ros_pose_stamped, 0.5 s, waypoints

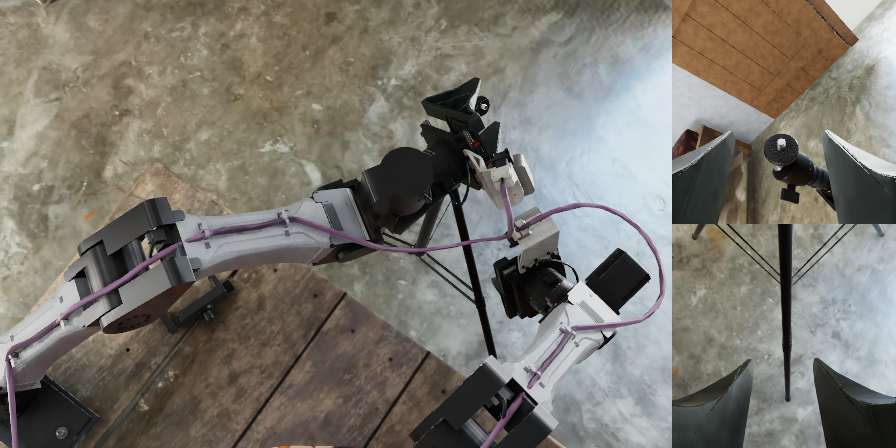R 542 -224 -48, 32 70 -64, 90 -43 -2, 45. L 615 -83 212, 97 -22 0, -15 -67 -73, 66. Camera 142 -196 1143, 25 18 -95, 58 -81 0
right_pose: {position: {x: 0.5418, y: -0.2240, z: -0.0478}, orientation: {x: -0.768, y: -0.480, z: -0.355, w: 0.235}}
right_gripper: {position: 0.0451}
left_pose: {position: {x: 0.6151, y: -0.0828, z: 0.2122}, orientation: {x: -0.613, y: 0.352, z: -0.676, w: 0.206}}
left_gripper: {position: 0.0659}

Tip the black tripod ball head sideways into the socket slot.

right_pose: {position: {x: 0.5419, y: -0.2240, z: -0.0478}, orientation: {x: -0.768, y: -0.481, z: -0.353, w: 0.232}}
right_gripper: {position: 0.0452}
left_pose: {position: {x: 0.6167, y: -0.0816, z: 0.2102}, orientation: {x: -0.617, y: 0.355, z: -0.671, w: 0.207}}
left_gripper: {position: 0.0656}
